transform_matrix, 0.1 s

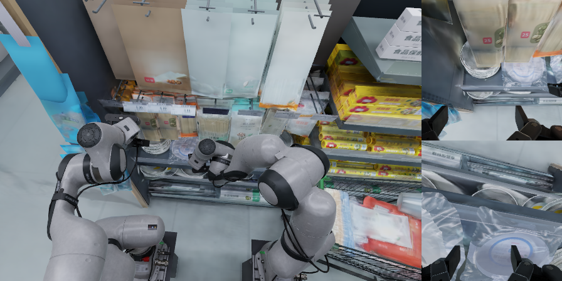R 458 100 118, 36 13 -92, -24 97 4, 70. L 349 367 394, 50 0 -87, 0 -100 0, 89. Camera -135 24 1196, 55 2 -83, 8 -100 3
right matrix: -0.902 -0.242 0.358 0.458 -0.209 0.969 0.129 0.100 -0.379 0.042 -0.925 0.118; gripper: 0.070
left matrix: 0.869 -0.002 0.495 0.349 -0.001 -1.000 -0.001 0.367 0.495 0.000 -0.869 0.394; gripper: 0.089

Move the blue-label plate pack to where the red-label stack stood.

right matrix: -0.890 -0.293 0.351 0.468 -0.262 0.956 0.133 0.103 -0.374 0.027 -0.927 0.111
